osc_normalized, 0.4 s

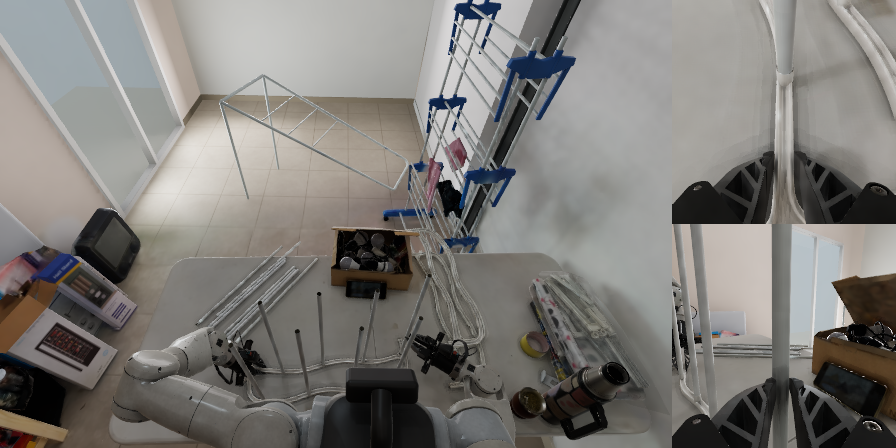R 333 -159 165, 54 84 0, 84 -54 0, 11. L 268 343 13, -1 -53 -85, -100 3 0, 14. Camera -107 80 1196, 68 1 -74, 3 -100 1

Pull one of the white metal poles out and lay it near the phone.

[0.143, 0.020, 0.015, -0.341, 0.010, 0.054, 1.00, 0.000, 0.000, 0.000, 0.000, 0.000, 0.000, 1.00]
